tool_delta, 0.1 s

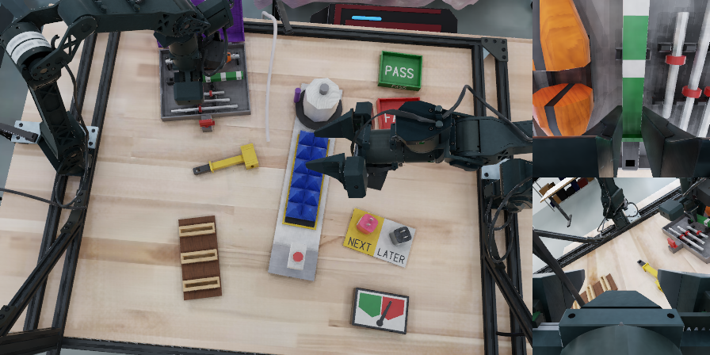R 91 739 253, -93 35 8, 25 47 85, 79. L -167 930 484, -5 100 0, 10 0 -100, 14. Camera 964, 0 97 26, 100 0 0

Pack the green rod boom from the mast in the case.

R500500500500500500501 L500500505500500499486
